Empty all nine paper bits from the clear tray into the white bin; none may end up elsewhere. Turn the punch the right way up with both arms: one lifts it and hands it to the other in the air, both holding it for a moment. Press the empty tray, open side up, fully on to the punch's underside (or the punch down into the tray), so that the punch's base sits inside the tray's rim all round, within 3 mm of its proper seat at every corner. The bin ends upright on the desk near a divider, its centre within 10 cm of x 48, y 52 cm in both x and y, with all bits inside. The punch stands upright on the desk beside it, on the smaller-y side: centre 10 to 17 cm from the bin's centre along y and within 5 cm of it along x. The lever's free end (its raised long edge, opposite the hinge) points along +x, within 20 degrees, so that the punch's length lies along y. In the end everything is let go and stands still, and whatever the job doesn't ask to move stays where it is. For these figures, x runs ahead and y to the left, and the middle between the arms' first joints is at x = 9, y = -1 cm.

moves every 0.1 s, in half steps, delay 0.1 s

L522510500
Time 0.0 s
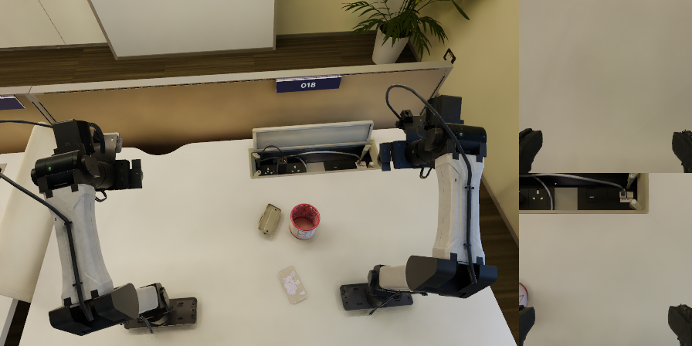C558 R586668368496589545600501506081 L410666354498587549600499506081

L545518498496500499500
L570526497494500499495
L574522495498496502495
L572522495498490502500
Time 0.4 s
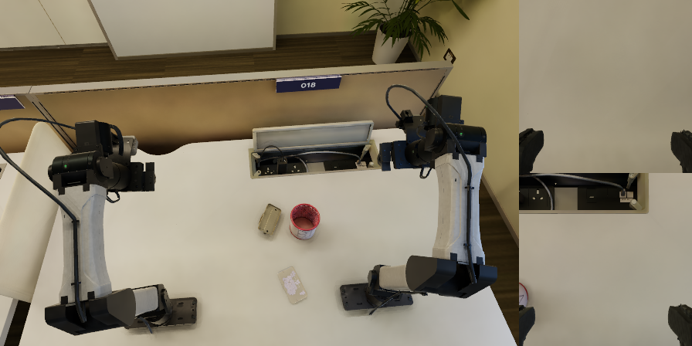C558 R586668368496589545600501506081 L421671354502590544600498500077

L543510498502486502500
L541512499502484500495
L547516501502484500495
L565524498498488502500
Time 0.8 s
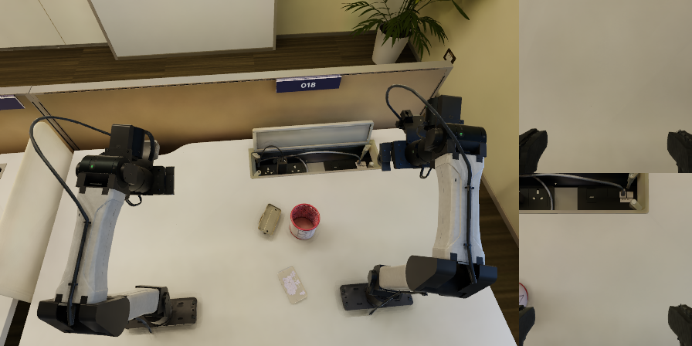C558 R586668368496589545600501506081 L431675353500591542600499501073

L551514499500490500500
L546518502500486502500
L552526506498486502500
L568534505495488503500
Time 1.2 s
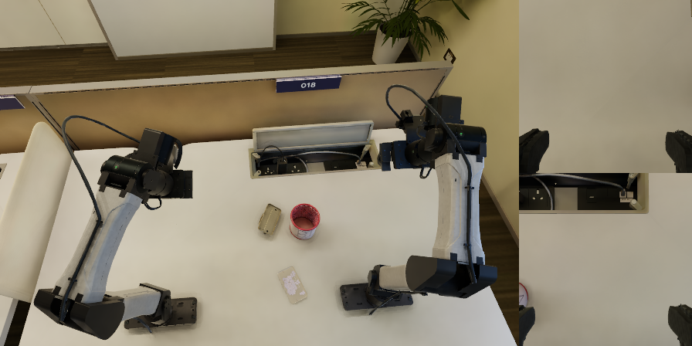C558 R586668368496589545600501506081 L442678352501591541600499501073

L552528506496488501500
L550528505498486502492
L554526504498488502492
L569532503496490501500
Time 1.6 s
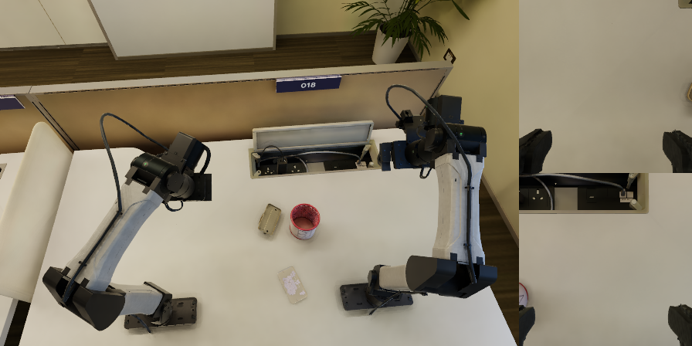C558 R586668368496589545600501506081 L453683352500593538600499502066

L552526504496490501500
L552524506498488502500
L556520504500490502500
L573524503498492502500
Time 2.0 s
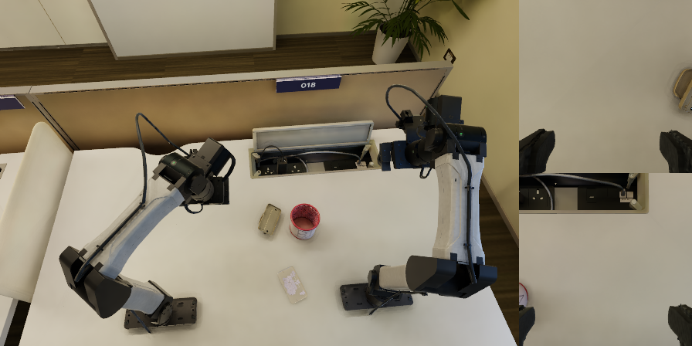C558 R586668368496589545600501506081 L463689351499594533600500503066

L557514509500492500500
L557512511502490500492
L562512507502490500492
L576518506500494500500
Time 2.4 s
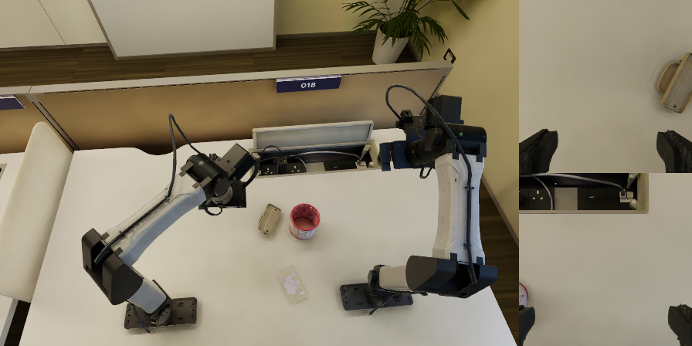C558 R586668368496589545600501506081 L474693351499595530600500503058

L558516505500494502500
L556518506498492502500
L560516503498492500500
L575520502498494500500
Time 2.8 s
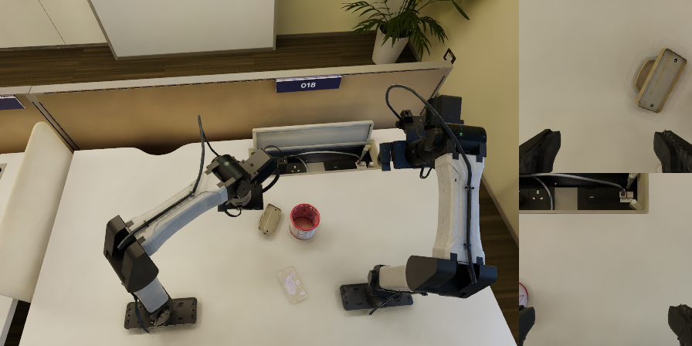C558 R586668368496589545600501506081 L486697351499596528600499504058

L557520498498494502500
L559522499496494501492
L563522499496494501492
L576526498494496501500
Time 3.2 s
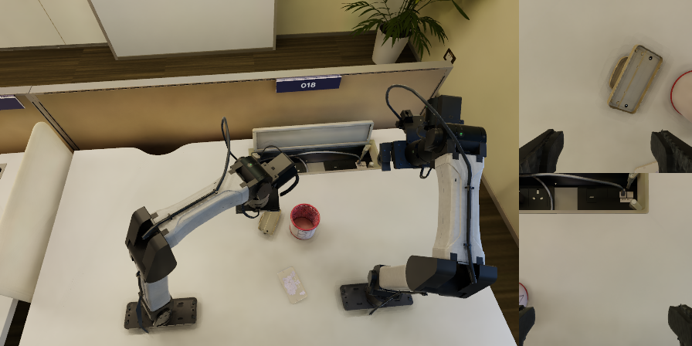C558 R586668368496589545600501506081 L497701352500596527600499505051

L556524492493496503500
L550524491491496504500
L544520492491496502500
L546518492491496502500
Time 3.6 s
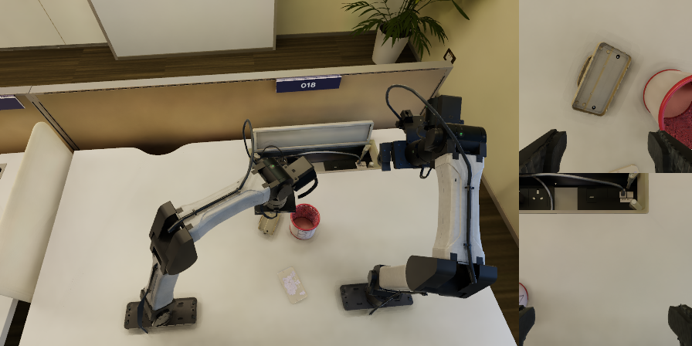C558 R586668368496589545600501506081 L508705352501597525600497505051

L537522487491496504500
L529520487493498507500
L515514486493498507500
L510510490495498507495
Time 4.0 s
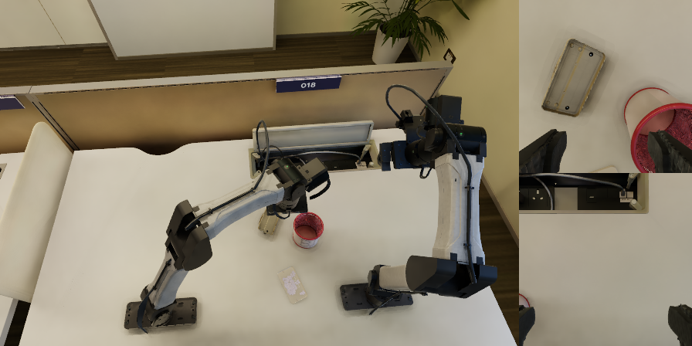C558 R586668368496589545600501506081 L515708352502597523600497505051

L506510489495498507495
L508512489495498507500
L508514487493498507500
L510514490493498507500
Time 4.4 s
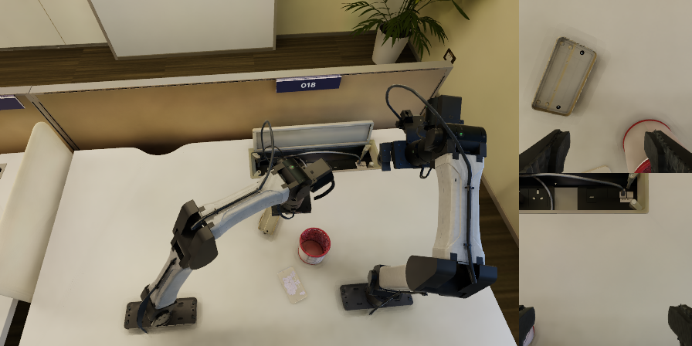C558 R586668368496589545600501506081 L517708352502597523600497505046

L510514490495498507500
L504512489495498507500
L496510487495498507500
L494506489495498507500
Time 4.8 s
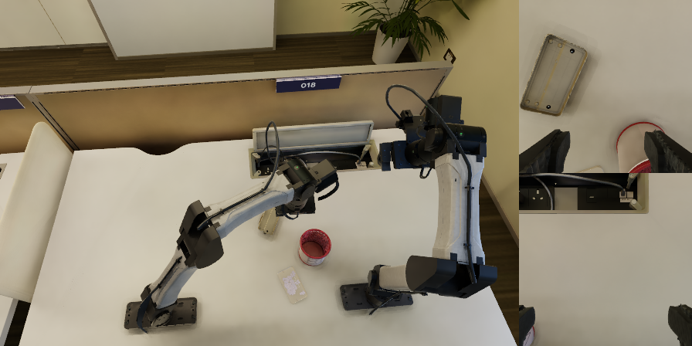C558 R586668368496589545600501506081 L520710352502598522600497506046

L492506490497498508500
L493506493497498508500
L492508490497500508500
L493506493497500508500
